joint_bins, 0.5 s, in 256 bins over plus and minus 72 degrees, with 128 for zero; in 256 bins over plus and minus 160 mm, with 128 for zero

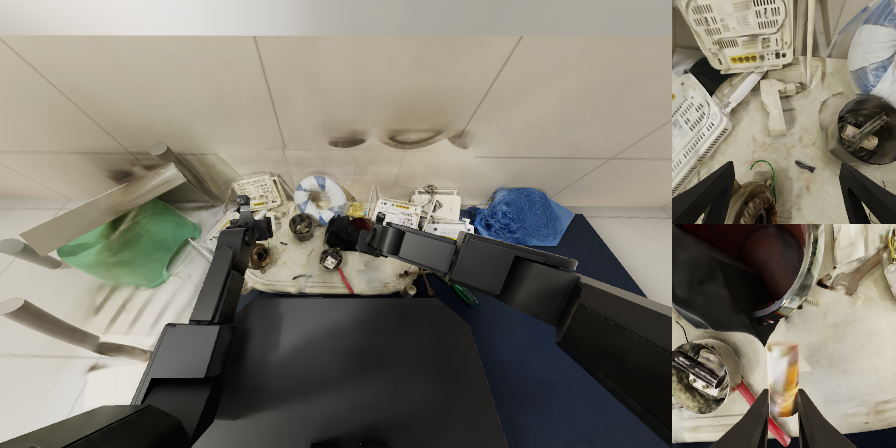R joints -34 21 75 -86 -98 -65 20, 485 -84 129, 23 12 -97, -24 -96 -17, 18. L joints -1 -13 -1 91 12 6 -45, 544 287 200, 70 6 -71, 8 -100 -1, 69. Torso joints 322. Base. Camera 219 23 749, 51 1 -86, 0 -100 0

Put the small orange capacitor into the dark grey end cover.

110 125 171 127 147 156 143 0 128 128 128 128 128 128 128 177 128 128 128 128
